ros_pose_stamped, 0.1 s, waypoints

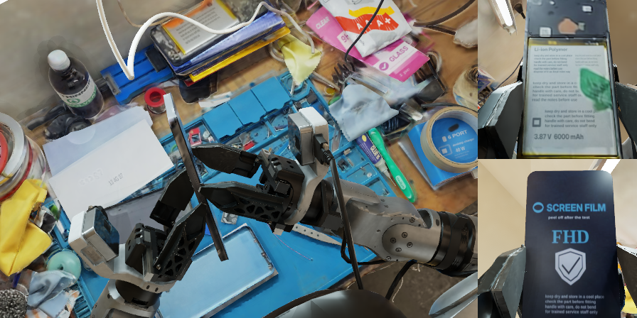R 241 -21 239, 58 70 42, 71 -18 -68, 71. L 232 -2 224, 33 -77 55, -70 19 69, 71. Camera 104 23 697, 27 -16 -95, -51 -86 0
right_pose: {position: {x: 0.2408, y: -0.0214, z: 0.2385}, orientation: {x: -0.541, y: -0.006, z: -0.548, w: 0.638}}
right_gripper: {position: 0.0709}
left_pose: {position: {x: 0.2317, y: -0.0017, z: 0.2241}, orientation: {x: 0.474, y: -0.046, z: 0.427, w: 0.769}}
left_gripper: {position: 0.0708}

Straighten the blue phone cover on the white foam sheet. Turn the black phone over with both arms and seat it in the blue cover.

right_pose: {position: {x: 0.2406, y: -0.0211, z: 0.2415}, orientation: {x: -0.670, y: -0.080, z: -0.514, w: 0.530}}
right_gripper: {position: 0.0501}
left_pose: {position: {x: 0.2299, y: -0.0084, z: 0.2210}, orientation: {x: 0.342, y: 0.058, z: 0.412, w: 0.842}}
left_gripper: {position: 0.0501}
